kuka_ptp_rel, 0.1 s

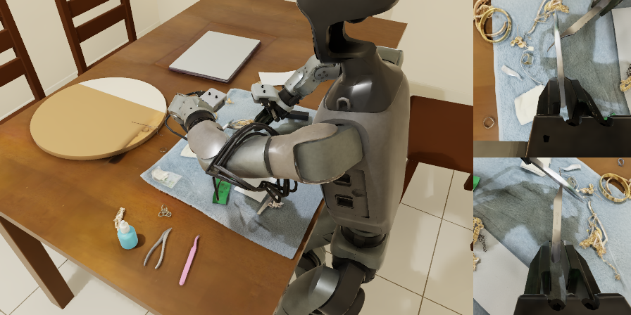R joints -17 -58 13 -31 49 53 8, 258 -148 41, 53 39 -75, 63 -77 4, 10. L joints -81 20 -57 37 -13 29 -65, 327 -45 53, -6 -56 -82, -99 12 0, 8. Camera -87 554 661, 37 -63 -68, -87 -50 0

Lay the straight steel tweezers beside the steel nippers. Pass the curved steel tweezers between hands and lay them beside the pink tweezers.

R: PTP_REL {A1 0.03, A2 0.03, A3 0.05, A4 -0.03, A5 0.02, A6 -0.31, A7 0.22}
R: GRIP(0.0)
L: PTP_REL {A1 -0.11, A2 -0.16, A3 0.04, A4 0.31, A5 -0.15, A6 -0.25, A7 -0.24}
L: GRIP(0.0)
